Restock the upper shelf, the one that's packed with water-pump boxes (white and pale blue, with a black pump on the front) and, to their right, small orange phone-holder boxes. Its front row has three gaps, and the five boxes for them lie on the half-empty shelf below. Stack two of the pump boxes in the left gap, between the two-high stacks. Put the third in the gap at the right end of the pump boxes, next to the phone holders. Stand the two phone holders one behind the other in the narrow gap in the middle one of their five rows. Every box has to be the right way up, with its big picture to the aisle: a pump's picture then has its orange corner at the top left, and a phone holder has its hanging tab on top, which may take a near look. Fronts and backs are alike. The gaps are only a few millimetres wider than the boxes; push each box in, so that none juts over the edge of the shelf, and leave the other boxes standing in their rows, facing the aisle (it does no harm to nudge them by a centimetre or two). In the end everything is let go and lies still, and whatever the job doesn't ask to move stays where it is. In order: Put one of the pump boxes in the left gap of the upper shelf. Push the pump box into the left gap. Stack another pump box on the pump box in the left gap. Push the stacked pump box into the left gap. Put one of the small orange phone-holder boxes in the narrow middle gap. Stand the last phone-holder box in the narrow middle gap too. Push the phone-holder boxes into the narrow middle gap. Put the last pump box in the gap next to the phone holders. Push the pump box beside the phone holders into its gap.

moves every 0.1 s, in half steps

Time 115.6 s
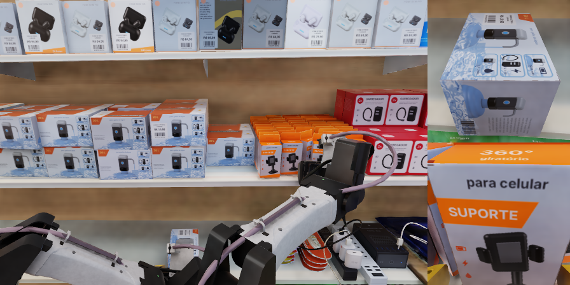C516 R569565416510512599599502490067 L480629402494526596600501506093

R504490504
R502492502
hold
hold
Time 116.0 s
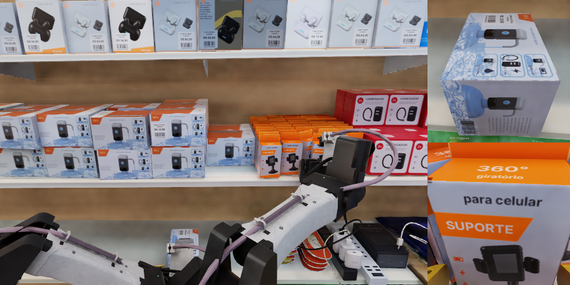C516 R570564417510511599599501490067 L480629402494526596600501506093

hold
hold
R500500500500500500460
R500500500500500500460
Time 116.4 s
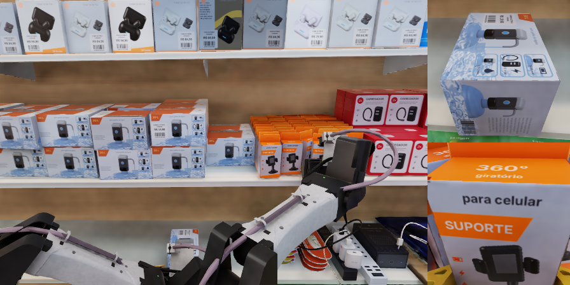C516 R570564417510511599599501490051 L480629402494526596600501506093

R500502500500500500460
R500500500500498500460
R500500500500498500460
R500500500
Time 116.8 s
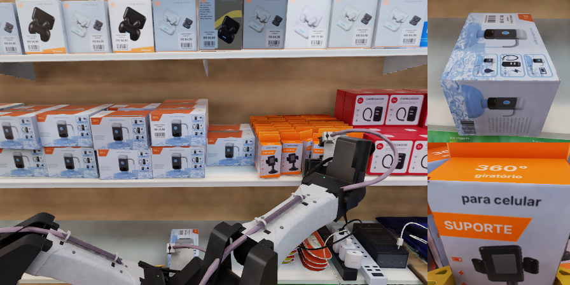C516 R570564417510511599599501490050 L480629402494526596600501506093

R496500494500494500490
R489498489500488500490
R489496485500488500490
R491494482500488500490
R491496478500492498490
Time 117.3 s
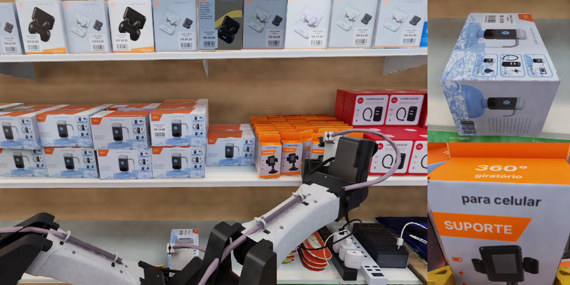C516 R569564416506511599600503494050 L480629402494526596600501506093

R489498475
R481496481502494496490
R473496485502494496490
R472498492502492496490
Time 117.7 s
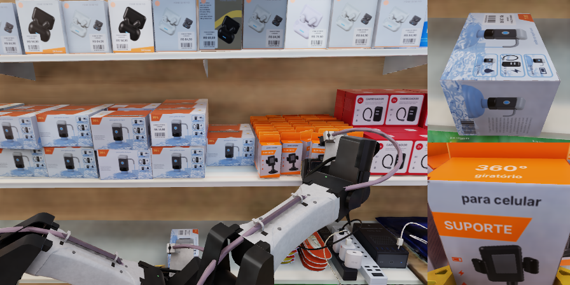C516 R568563415505511599600502495050 L480629402494526596600501506093

R474504495500492498490
R478508497498492500490
R480510497498494500490
R482508495500494498490
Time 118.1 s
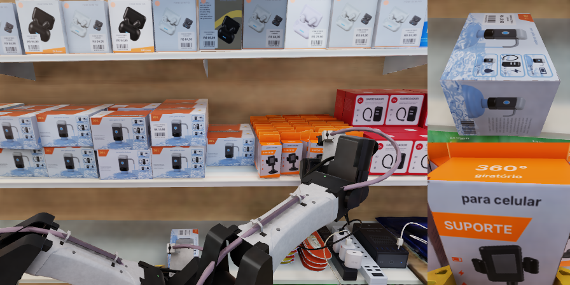C516 R567563415504511599600503496050 L480629402494526596600501506093

R484506495500494498490
R484506495
R484506495
R486506495
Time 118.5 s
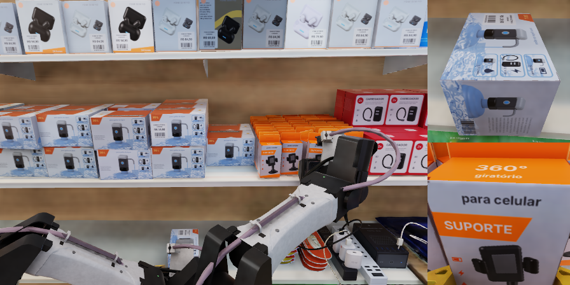C516 R565563414503511599600502497050 L480629402494526596600501506093

R490506497
R494504500
R498504500
hold
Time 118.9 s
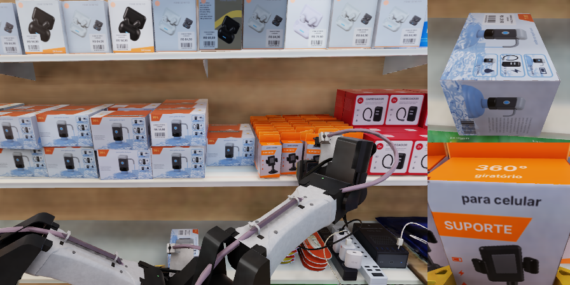C516 R564563414501511599600502499050 L480629402494526596600501506093

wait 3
R502504500498502502490
R500506500
R498506500498500502514
R496504500498498502514
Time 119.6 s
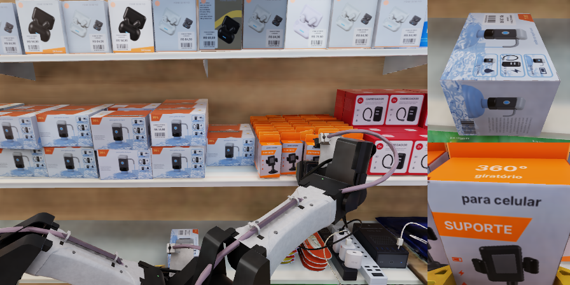C516 R564564414501511599600502499051 L480629402494526596600501506093

R497502486500498500512
R499502472
R502502462
R508502460500504500500
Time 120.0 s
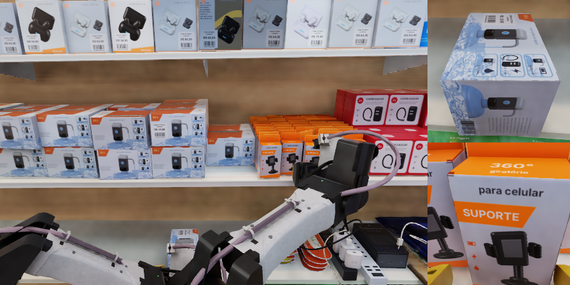C516 R563563410499510599600501500062 L480629402494526596600501506093

R511506473
R509508487
R512510495
R514510495
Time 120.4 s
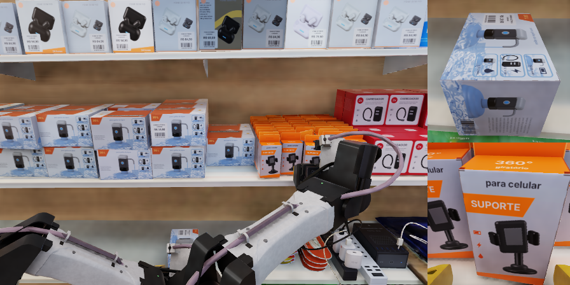C516 R562563408499510599600501501062 L480629402494526596600501506093

R512508495
R514508495
R510508497
R508506500
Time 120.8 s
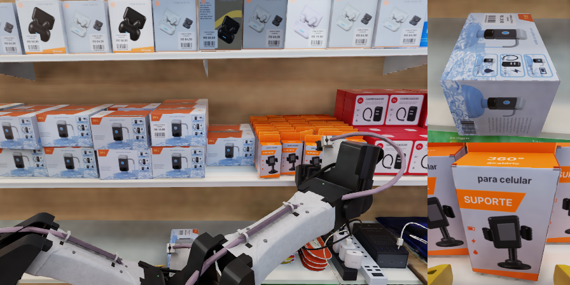C516 R563564408500510599600501499062 L480629402494526596600501506093

R506504502
R504504502
R504502502
R504502502
R504502502
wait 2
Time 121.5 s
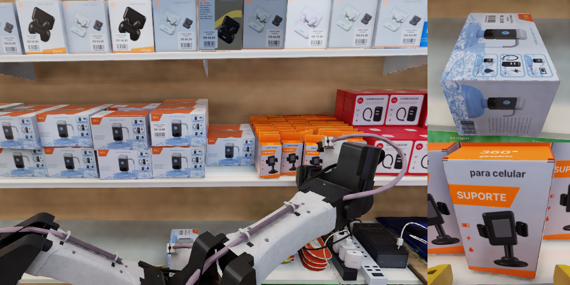C516 R564564408501511599600502499062 L480629402494526596600501506093

hold
hold
R500498500500500498460
R500498500500500498460
R500498500502500498479
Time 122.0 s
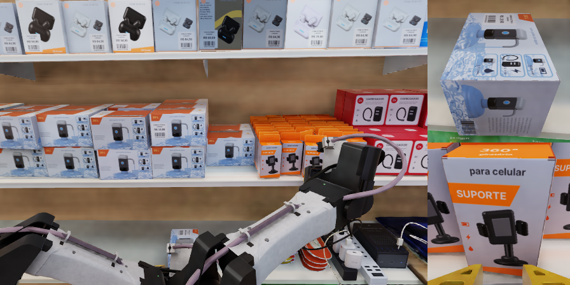C516 R564565408501511599600502499023 L480629402494526596600501506093

hold
hold
hold
R507498512500502500500
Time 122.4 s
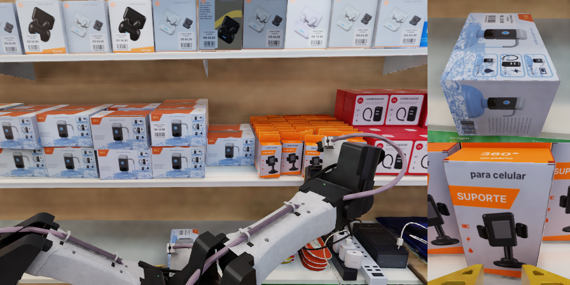C516 R564564408501511599600501499022 L480629402494526596600501506093

R515498523498504502500
R515500527
R510496530
R495484524
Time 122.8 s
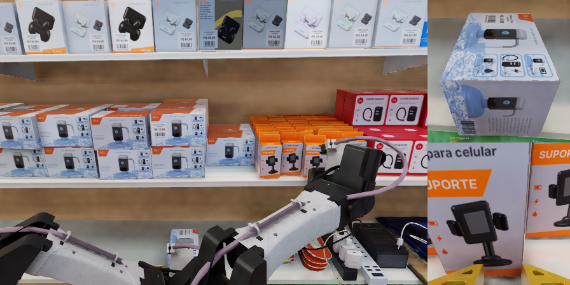C516 R567567411502513599600503497022 L480629402494526596600501506093

R489480521
R485478519
R481476519506498498500
R483476515506498498500
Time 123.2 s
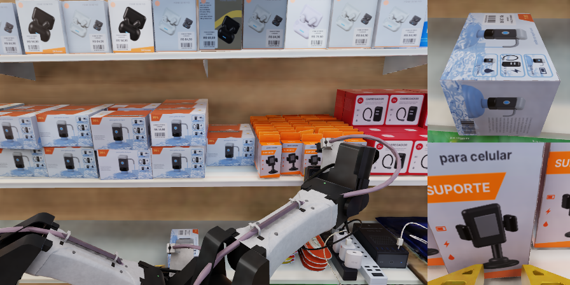C516 R565567413502512599600501498022 L480629402494526596600501506093

R489480511
R492484506
R490484507
R490484507
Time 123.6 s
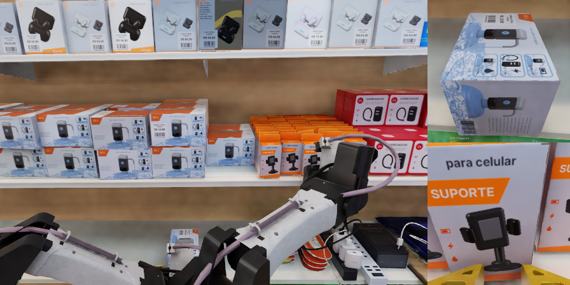C516 R565566414502512599600501498022 L480629402494526596600501506093

R490484507
R494484504
R496486502
R498490500
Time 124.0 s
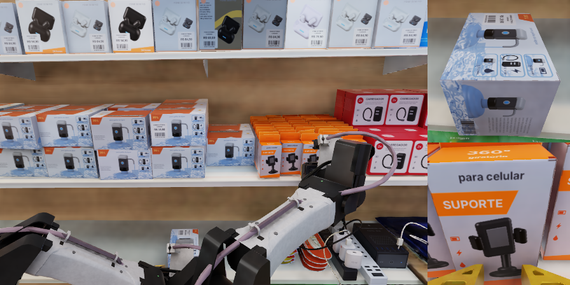C516 R564565414501511599600502499022 L480629402494526596600501506093

hold
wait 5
R502500504
R503500510
R505500514
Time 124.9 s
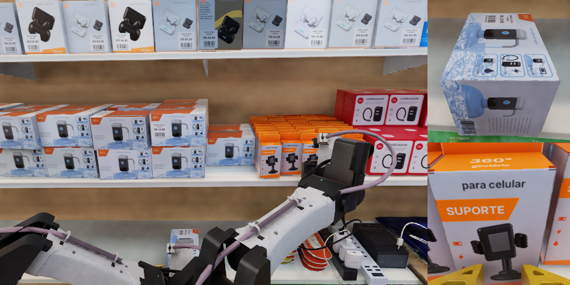C516 R564564415501510599600501499022 L480629402494526596600501506093

R505504516
R505506516
R503506516
R505506512
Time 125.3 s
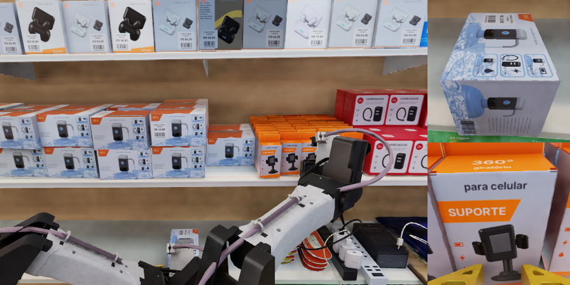C516 R564564417501510599600501499022 L480629402494526596600501506093

R504506508
R504506504
R504506504
R504506504
R504506504
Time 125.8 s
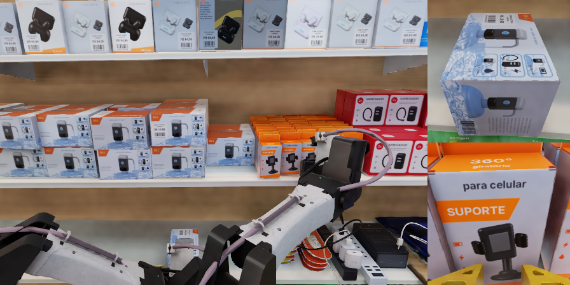C516 R564564418501510599600501499022 L480629402494526596600501506093

R504506502
R502504502
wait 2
R491508476498494500500
R479514451498490500500
R476492431498492494500
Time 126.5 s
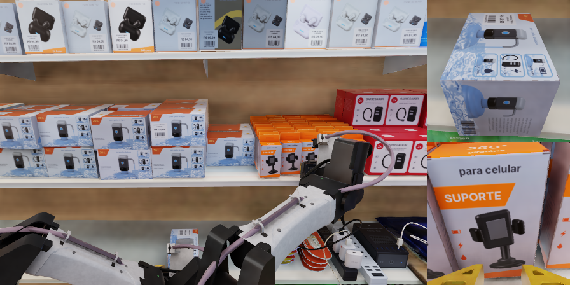C516 R564565415501512599600503499022 L480629402494526596600501506093

R474466419499494488500
R484456433495494488500
R495452448491496490500
R494446460491496490500
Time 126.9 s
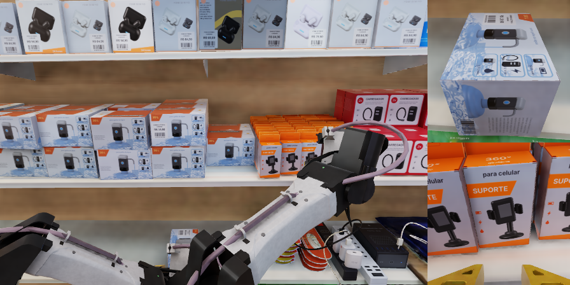C516 R562559405501518598600504498022 L480629402494526596600501506093

R494442470492496492500
R495438478492496492500
R493434484493498490500
R493446490497498490500
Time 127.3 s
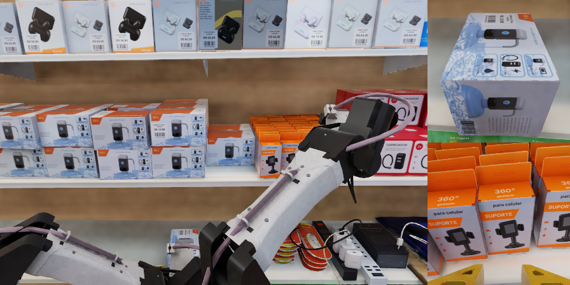C516 R561549402501524597600505498022 L480629402494526596600501506093

R496460492500498492500
R500482494
R504496496
R504504496
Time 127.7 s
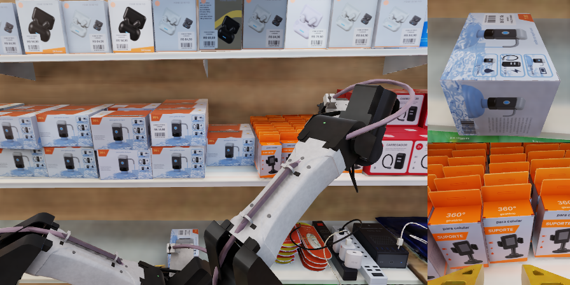C516 R561545402501523597600503498022 L480629402494526596600501506093

R502504494
R502504494
R502502494
R500502496
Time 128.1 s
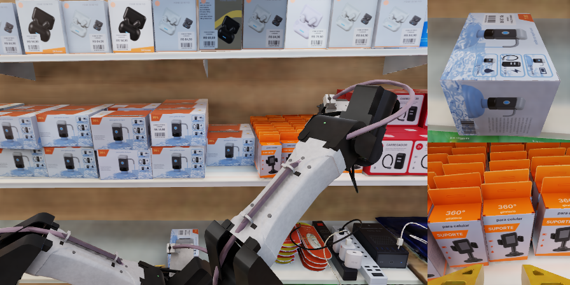C516 R561546402501524597600502499022 L480629402494526596600501506093

R500500496
hold
hold
hold
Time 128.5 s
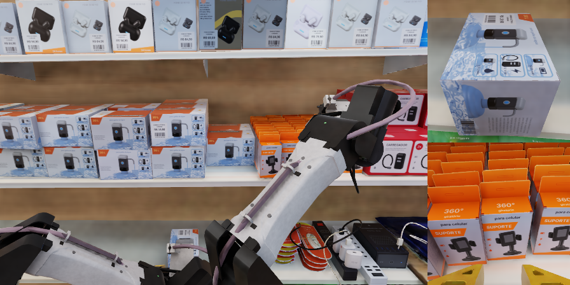C516 R561546401501524597600501498022 L480629402494526596600501506093

hold
R496498500
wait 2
L499502512498502502500
L497504526
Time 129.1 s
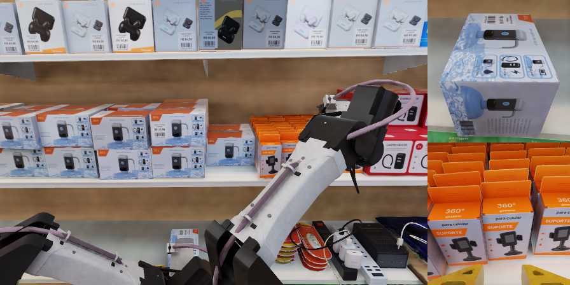C516 R561546401501524597600502499022 L480629402494526596600501506093

L496510534496504506500
L496518532495504510500
L496526536495506512500
L498532544497506510500
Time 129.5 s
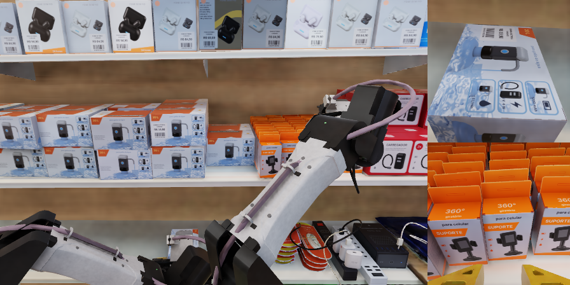C516 R561546401501524597600502499022 L480628409494526596600497507093

L493534548497502510500
L488540547497500512500
L492534528497502510500
L497526512497504510500
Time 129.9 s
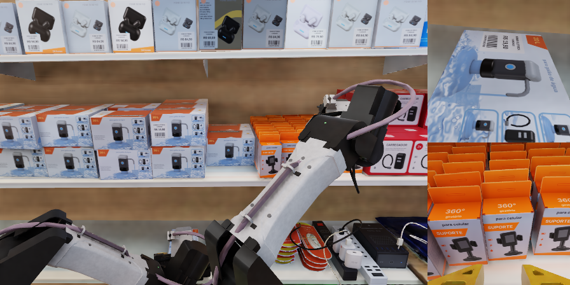C516 R561546401501524597600502499022 L479630417493525597600496509093

L498522500495506510500
L498522498494504508500
L496522498496504508500
L496520498496502508500
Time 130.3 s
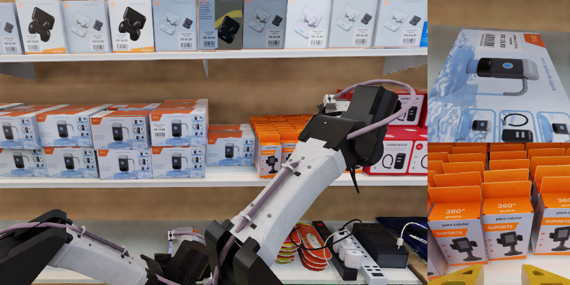C516 R561546401501524597600502499022 L480630417493525597600497508093

L496518498496502506500
L498512500
L498508500
L498504500
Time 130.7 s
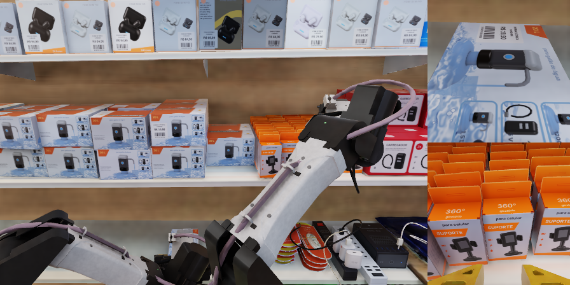C516 R561546401501524597600502499022 L479632417494526596600499507093

hold
hold
hold
L498502500500500502460
L498502500500500500460
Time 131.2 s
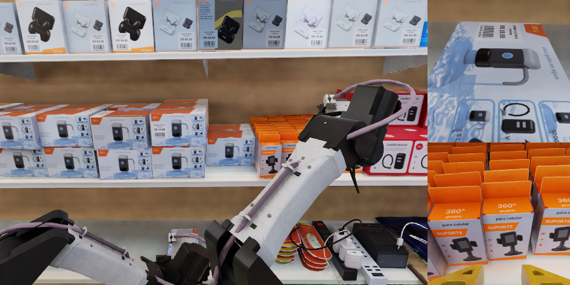C516 R561546401501524597600502499022 L479632417494526596600499506083

L498502500500500500460
L498500500500500500460
L498500498500500500460
L498500500
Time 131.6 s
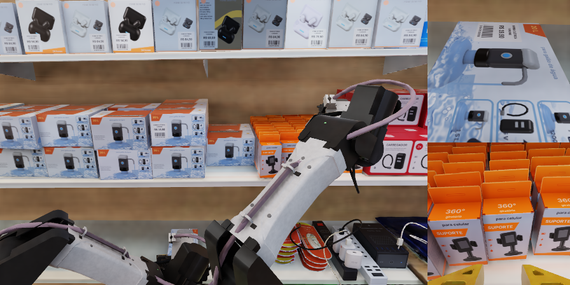C516 R561546401501524597600502499022 L479632417494526596600499506080

L498500500
R462520492503480486500 L519458487495512480490
R423538484506462470500 L543416476492524458490
R385564476516446453540 L520412455476538431490
R370576473523438441540 L495416440463546406490
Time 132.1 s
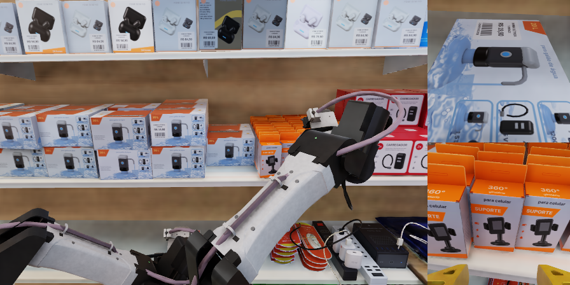C516 R550552398489521597598488514051 L479629413508536593599489496080

R360594471527432438540 L483408437450546391490
R360602471529430440533 L487406443442544385490
R366608471533432442522 L507384450438542383490
R368608469539434442506 L517362449436542383490
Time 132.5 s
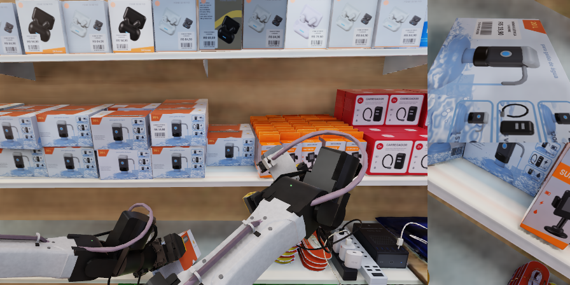C516 R528568393462515591581458540093 L469621406541552575582444494080

R368608465545434440500 L513382435430540388490
R368610461549434439500 L508398421426540390490
R371612455553434443500 L500400420430538396490
R381620452549434449500 L490408420433538405490
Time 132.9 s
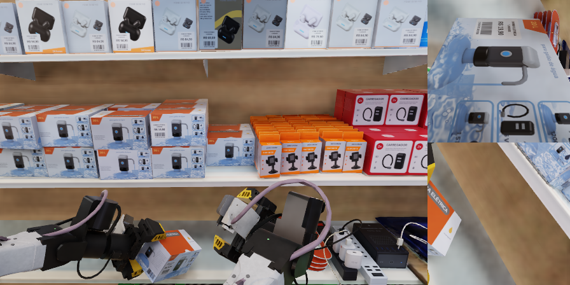C516 R506585386436510576546426548093 L463614401571549551548414517080

R393620452536440464500 L488414435440534419490
R403614455530446470500 L489412445448532431490
R428588474525464479500 L493418452465526444490
R449564491519478483500 L496426458476522455490
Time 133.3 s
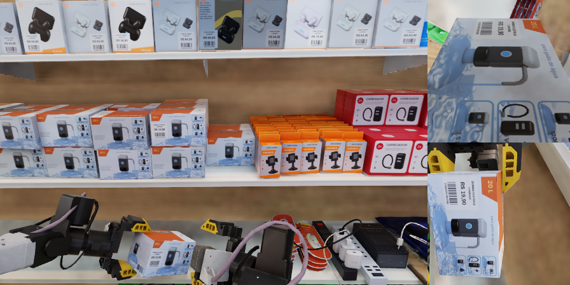C516 R491599380419509558521413544093 L458611398585539536525411538080

R470542510505496490500 L504436464488518469490
R481532521496504496500 L510436471501516478490
R486522529492508498500 L513440475507514482490
R484520535488508501500 L511442479509512485490
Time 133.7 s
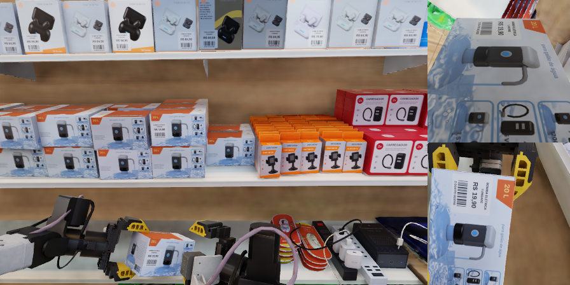C516 R485600380416509554513407536093 L458610396589535530519413545080

R478518531490504503500 L509444481509510485490
R475518527490502503500 L507444484509510487490
R485524521488504503500 L507448486509508489490
R495528518488506503500 L506458492510506491490
